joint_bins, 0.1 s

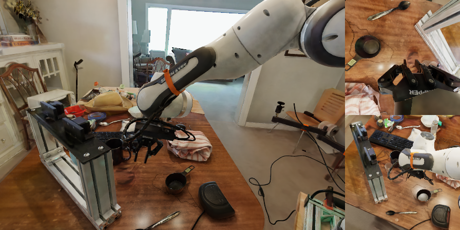R joints 10 29 -2 -108 26 141 32, 647 134 107, 6 27 -96, 68 69 24, 33. Camera 240 495 572, 54 -72 -44, -77 -63 8

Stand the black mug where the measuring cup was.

128 132 128 135 122 127 120 100
